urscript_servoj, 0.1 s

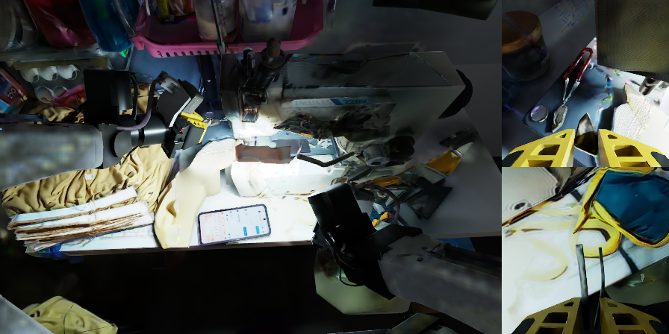R joints 22 77 17 -8 21 45, 224 -201 65, 45 -20 -87, -45 -89 -3, 11. L joints -6 107 55 9 44 33, 427 70 176, 47 -74 -48, -85 -52 -2, 15. Camera 57 2 639, 49 -6 -87, -7 -100 3
servoj([0.3833, 1.3470, 0.2931, -0.1456, 0.3684, 0.7874]) # right
rq_move(225) # right
servoj([-0.1092, 1.8635, 0.9673, 0.1655, 0.7649, 0.5713]) # left
rq_move(214) # left

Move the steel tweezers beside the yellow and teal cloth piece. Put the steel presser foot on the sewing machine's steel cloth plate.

servoj([0.5949, 1.5863, 0.4216, -0.2265, 0.5342, 1.2413]) # right
rq_move(233) # right
servoj([-0.0926, 2.0356, 1.2168, -0.0032, 0.8207, 0.7238]) # left
rq_move(222) # left
